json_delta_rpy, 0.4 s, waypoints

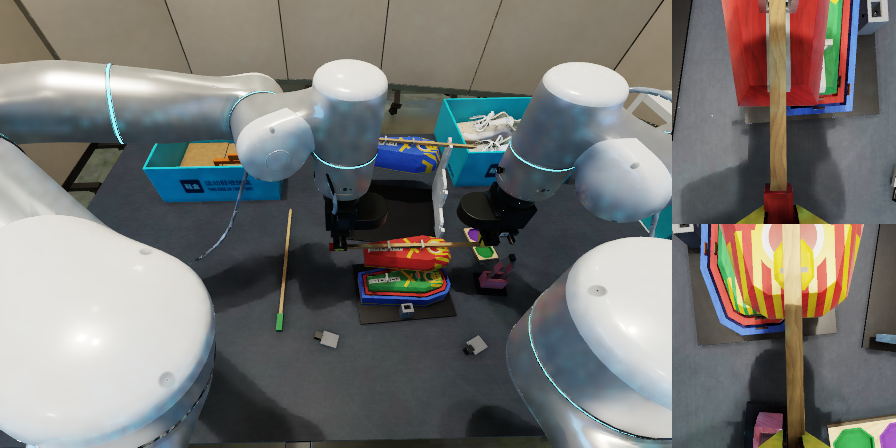R 527 -312 158, 0 0 -100, 100 0 0, 8. L 527 21 162, 0 -1 -100, -100 1 0, 14. Camera 141 35 736, 61 -2 -79, -3 -100 0

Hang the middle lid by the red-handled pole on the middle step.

{"right": {"position": {"x": 118.3, "y": 1.1, "z": 4.7}, "rotation": {"roll": -0.1, "pitch": -0.3, "yaw": -8.3}, "grip": 0.00}, "left": {"position": {"x": 170.1, "y": -0.8, "z": 3.8}, "rotation": {"roll": 0.0, "pitch": 0.1, "yaw": -7.5}, "grip": 0.00}}
